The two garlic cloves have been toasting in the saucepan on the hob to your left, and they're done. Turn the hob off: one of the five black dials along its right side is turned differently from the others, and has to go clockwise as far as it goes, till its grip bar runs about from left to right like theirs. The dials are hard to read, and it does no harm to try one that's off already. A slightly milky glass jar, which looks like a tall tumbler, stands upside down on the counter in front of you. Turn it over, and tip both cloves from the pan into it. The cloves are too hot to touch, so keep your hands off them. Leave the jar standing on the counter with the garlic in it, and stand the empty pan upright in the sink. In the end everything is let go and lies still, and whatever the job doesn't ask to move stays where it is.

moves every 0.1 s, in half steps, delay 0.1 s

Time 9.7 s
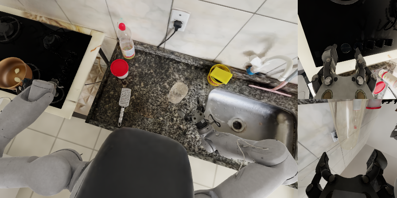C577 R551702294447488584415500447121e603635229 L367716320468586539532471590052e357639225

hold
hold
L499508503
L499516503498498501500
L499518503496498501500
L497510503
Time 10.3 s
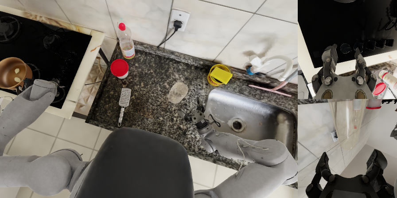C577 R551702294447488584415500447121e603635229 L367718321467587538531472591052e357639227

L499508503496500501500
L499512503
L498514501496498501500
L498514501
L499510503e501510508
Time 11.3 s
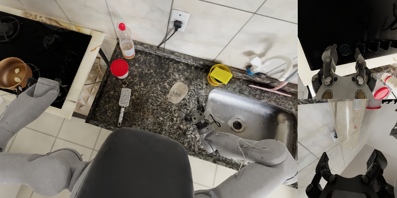C577 R551702294447488584415500447121e603635229 L368722322466587535531475592052e358639231

hold
hold
L500500500498500501473
L500500500498500501473
L501498502500500500483
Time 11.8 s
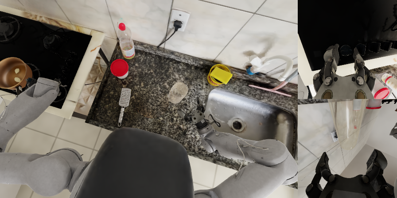C577 R551702294447488584415500447121e603635229 L367722321466588534530476592040e358639231

L501498502500500500486
L501500502500500500486
L500500500500500500486
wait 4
L503498501500516500490
L503498503501532502490
L503498501502536499490
L504498501502536499490
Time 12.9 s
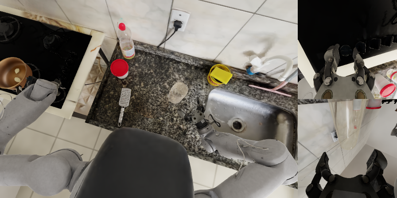C577 R551702294447488584415500447121e603635229 L367722322471587539544476586039e357639228

L504498501502536499490
L504498501500536500490e501504470
L504498501499536498490e501510470
L504498501501536497490
L504498501499536498490
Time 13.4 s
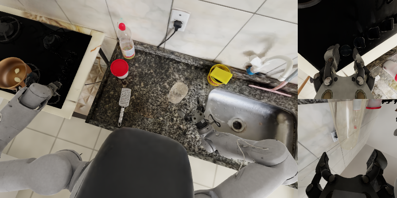C577 R551702294447488584415500447121e603635229 L368722322486587547571476566039e357638220

L504500499499536498490
L504500499500536500490e501514483
L504498499500536500490e501524483
L504498499499536498490
L504500499499536498490
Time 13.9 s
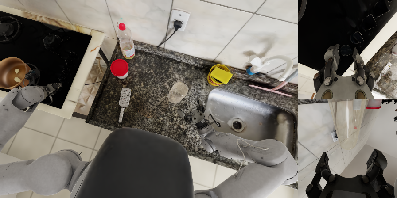C577 R551702294447488584415500447121e603635229 L368722322502587549590477538039e357638217

L504500499499536498490e501520497
L504500499499536498490e501530497
L504500499499534498490
L502500499499534498490
L501500497497534499490
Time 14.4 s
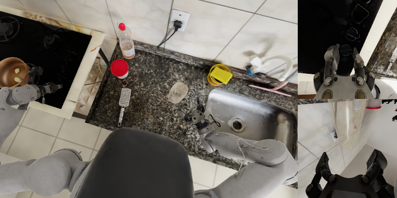C577 R551702294447488584415500447121e603635229 L369722322519587545597476505038e358641218

L501500497497532499490e500522515
L501500497500528500490e502524512
L502500499499524498490
L501500497497522499490
L501500497498520501490
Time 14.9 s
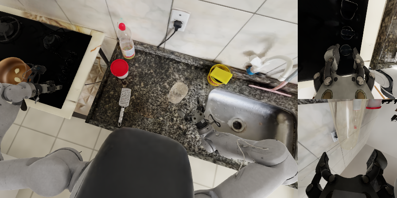C577 R551702294447488584415500447121e603635229 L370722322531587538595476479038e357643222

L501500497500518500490
L501500497499518498490
L501500497499518498490
L502500499498516501490
L502502499498518501490
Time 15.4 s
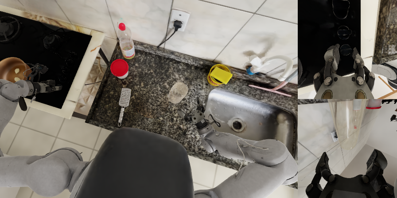C577 R551702294447488584415500447121e603635229 L370721321537587532590476463038e357642226

L500500500500500500490
L500500500500500500490
L501498497
hold
hold
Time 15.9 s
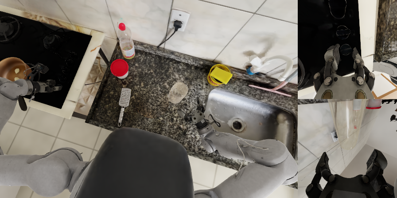C577 R551702294447488584415500447121e603635229 L370721321538587530588476459038e357642228

hold
R487502523 L500498500500500500518
R472502545 L500498500500500500518
R466500551 L502500499500500500514
R467502546
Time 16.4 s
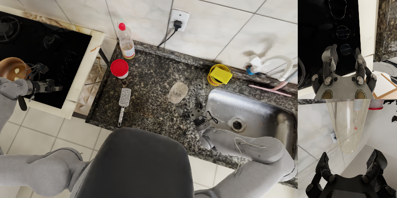C577 R548703300447488584415500447121e601636231 L370721321538587530588476459053e357642228

R481502525
R484502522e480500521 L496484501
R483502526e478500524 L494472502
R479500526 L497468505
R488502514 L501482502
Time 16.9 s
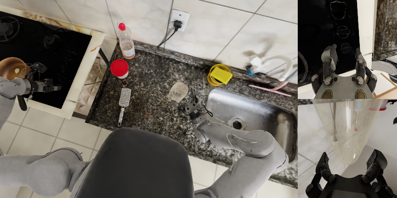C577 R543703308447487584415500447121e596637237 L369718321538588530588476459054e357642227

R492502513 L499486503
R492502513 L498484501
R490500514 L499484503
R491502511 L499486503
R493502511 L499488503
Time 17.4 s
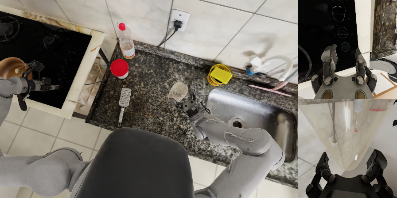C577 R541703311447487584416500447121e595638238 L369714321538588530588476459054e357642226

R495502510 L499488503
R495500510 L499488503
R494500508 L499490503
R497500505 L501494502
hold
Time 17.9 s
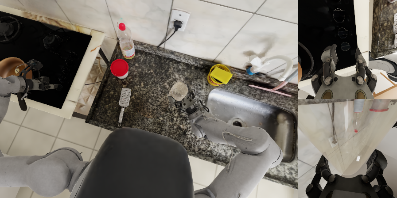C577 R540703313447487584416500446121e594638239 L368711322538587530588476458054e357642226

hold
hold
R501502502500500500460
R500502500500500500460
R498500501500500500460
R498500501500500500460
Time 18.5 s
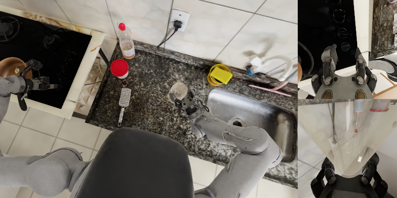C577 R540703314447487584415500447090e594638240 L368711322538587530588476459054e357642226

R498500501500500500460
R500500500500500500460
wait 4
R487468513
R473436526500498500490
R459432543504494501490
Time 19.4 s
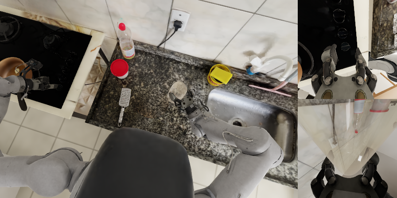C577 R538701315447489584415499447090e593636240 L368711322538587530588476459054e357642226

R453452551504494501490
R451468551502494499490
R450468552502494499490
R451468556504496501490
R450468554504496501490
